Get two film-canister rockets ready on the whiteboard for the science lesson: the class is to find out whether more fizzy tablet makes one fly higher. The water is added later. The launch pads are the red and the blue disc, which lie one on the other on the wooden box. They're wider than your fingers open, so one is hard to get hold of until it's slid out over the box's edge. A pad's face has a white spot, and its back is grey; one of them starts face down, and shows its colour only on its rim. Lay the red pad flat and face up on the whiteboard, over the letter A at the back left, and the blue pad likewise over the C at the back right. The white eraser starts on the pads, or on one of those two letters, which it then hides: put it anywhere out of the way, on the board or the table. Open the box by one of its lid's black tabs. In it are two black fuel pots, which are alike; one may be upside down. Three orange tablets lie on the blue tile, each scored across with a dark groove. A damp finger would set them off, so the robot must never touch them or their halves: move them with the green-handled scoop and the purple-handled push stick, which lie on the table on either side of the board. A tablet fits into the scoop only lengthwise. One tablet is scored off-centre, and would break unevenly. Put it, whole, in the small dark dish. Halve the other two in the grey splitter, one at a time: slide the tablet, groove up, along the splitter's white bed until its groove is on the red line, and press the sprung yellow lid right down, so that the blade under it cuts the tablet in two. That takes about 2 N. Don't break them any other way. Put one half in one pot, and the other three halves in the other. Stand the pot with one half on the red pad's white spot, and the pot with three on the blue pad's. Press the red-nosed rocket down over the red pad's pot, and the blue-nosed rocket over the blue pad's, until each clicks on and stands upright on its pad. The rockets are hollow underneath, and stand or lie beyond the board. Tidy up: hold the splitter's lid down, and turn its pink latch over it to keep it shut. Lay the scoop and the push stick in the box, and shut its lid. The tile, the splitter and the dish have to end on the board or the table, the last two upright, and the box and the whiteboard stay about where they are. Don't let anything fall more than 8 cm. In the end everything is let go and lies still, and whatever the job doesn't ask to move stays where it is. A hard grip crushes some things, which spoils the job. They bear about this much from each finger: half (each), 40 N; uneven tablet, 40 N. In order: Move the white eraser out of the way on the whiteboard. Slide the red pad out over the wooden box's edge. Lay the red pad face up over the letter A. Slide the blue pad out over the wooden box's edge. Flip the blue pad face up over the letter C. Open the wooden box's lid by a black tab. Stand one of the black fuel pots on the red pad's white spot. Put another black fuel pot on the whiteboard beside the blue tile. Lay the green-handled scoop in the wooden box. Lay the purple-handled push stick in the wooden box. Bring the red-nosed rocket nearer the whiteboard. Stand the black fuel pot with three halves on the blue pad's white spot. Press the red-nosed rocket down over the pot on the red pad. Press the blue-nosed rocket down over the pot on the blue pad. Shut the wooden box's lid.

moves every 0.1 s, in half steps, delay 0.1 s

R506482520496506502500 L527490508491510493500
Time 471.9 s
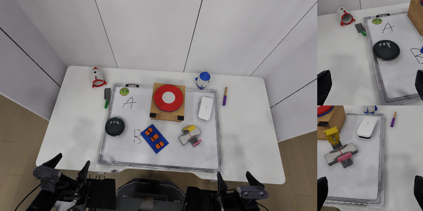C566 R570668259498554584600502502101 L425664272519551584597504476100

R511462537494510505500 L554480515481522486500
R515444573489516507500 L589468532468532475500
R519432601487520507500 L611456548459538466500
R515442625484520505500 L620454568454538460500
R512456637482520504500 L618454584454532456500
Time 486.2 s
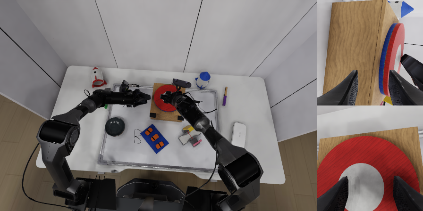C566 R518685348487579559597523490051 L489690346589542520541409510035

R462506503
R474506502
R486506499
R494506499
R496506498
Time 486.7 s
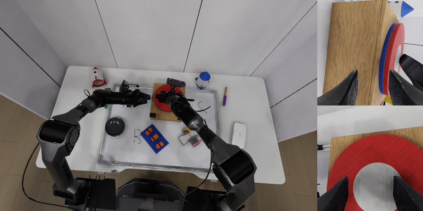C566 R513685348487579560597523490051 L489690346589542520541409510035

R496506498
R496506498
R496506498
R496506498
R498506500
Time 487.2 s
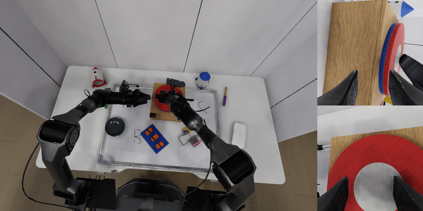C566 R513685348488579560597523490051 L489690346589542520541409510035

R498506500
R500504500
R500504498
R500504498
R500504498
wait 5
R518486494496500498500
R537468489494500497500
R551428491494500497530
R558388497498502498530
R547360508506502501517
R533346513514498505500
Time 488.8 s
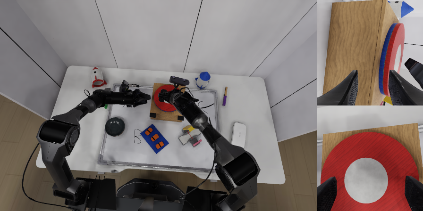C566 R518680346490584553597519487080 L489690346589542520541409510035

R527388512514498505500
R527432510514498505500
R527494512512500503500
R525538514512500503500
R521562508512500505500
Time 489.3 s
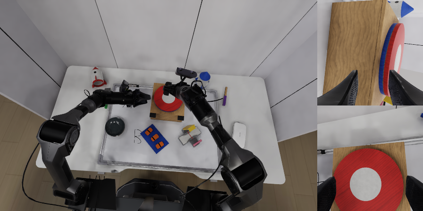C566 R522670347489582556597521488081 L489690346589542520541409510035

R520566504512500505500
R512550505512500503500
R505532508510498503500
R501502512510498503500
R501486514510498501500
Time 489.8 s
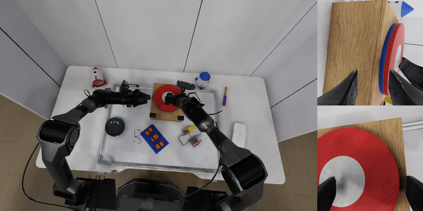C566 R524688345488583555597522488081 L489690346589542520541409510035

R503482514510500501500
R505482512508500501500
R505482512508500501500
R505482512508498501500
R503482510508498501500
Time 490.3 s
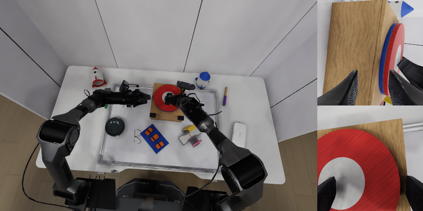C566 R524688345488582556597522488081 L489690346589542520541409510035

R503484506
R505486506
R504488504
R502490502
R500494500
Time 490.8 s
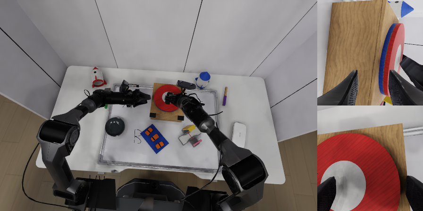C566 R524687346488580558597523489081 L489690346589542520541409510035

hold
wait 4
R500504500
hold
hold
R500502500498502500469
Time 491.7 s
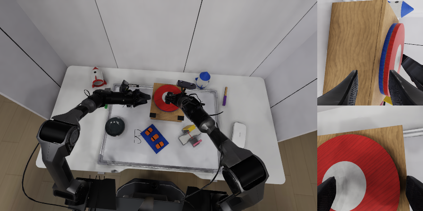C566 R524687346487580559597523490081 L489690346589542520541409510035

R500502500498502500469
R500502500500500500483
hold
hold
hold
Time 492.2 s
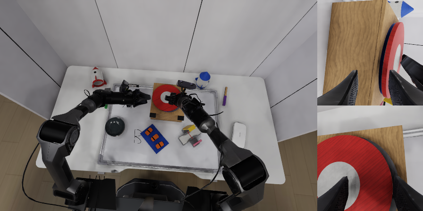C566 R524687346487580559597523490051 L489690346589542520541409510035

hold
R490504501
R480504502498502500500
R472504504
R464502503
R460502502
R458502502
R460502502
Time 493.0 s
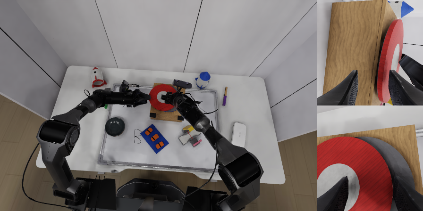C566 R519687347488580559597523489051 L489690346589542520541409510035

R462502501
R474504500
R486504497
R492504497
R494502499
